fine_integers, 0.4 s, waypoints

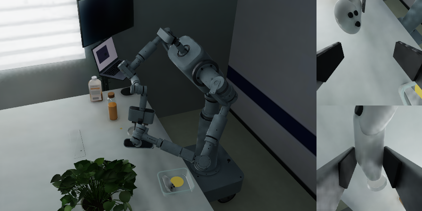R 535 82 153, 17 3 -99, 90 -42 14, 42. L 561 228 171, -29 -62 -73, -91 42 0, 88. Base. Head 0 60. Camera 932 1510 1373, -29 -77 -56, -94 35 0
53521,8245,15303,25804,16513,2435,4199,56117,22796,17120,13260,-20663,5252,8800,0,0,0,6,10445

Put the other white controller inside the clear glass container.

53521,8245,15303,25819,16507,2445,0,57234,17037,20235,13093,-20808,5186,8716,0,0,-13,-8,10456
